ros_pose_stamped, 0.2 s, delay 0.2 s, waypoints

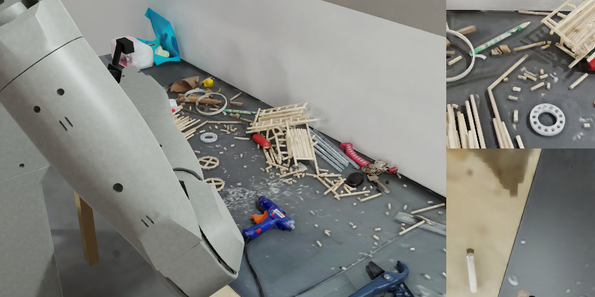R 305 3 66, 2 -1 -100, 96 29 2, 4. L 450 233 163, 94 -2 -34, -2 -100 1, 89. Camera -136 -877 703, 51 70 -49, 81 -59 0
right_pose: {position: {x: 0.3049, y: 0.0028, z: 0.0659}, orientation: {x: 0.597, y: 0.802, z: 0.002, w: 0.010}}
right_gripper: {position: 0.0041}
left_pose: {position: {x: 0.4495, y: 0.2330, z: 0.1628}, orientation: {x: 0.820, y: -0.005, z: 0.572, w: 0.010}}
left_gripper: {position: 0.0895}

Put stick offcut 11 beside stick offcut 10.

right_pose: {position: {x: 0.2748, y: 0.0253, z: 0.0342}, orientation: {x: 0.608, y: 0.794, z: -0.002, w: 0.003}}
right_gripper: {position: 0.0000}
left_pose: {position: {x: 0.4495, y: 0.2344, z: 0.1648}, orientation: {x: 0.820, y: -0.005, z: 0.572, w: 0.010}}
left_gripper: {position: 0.0894}
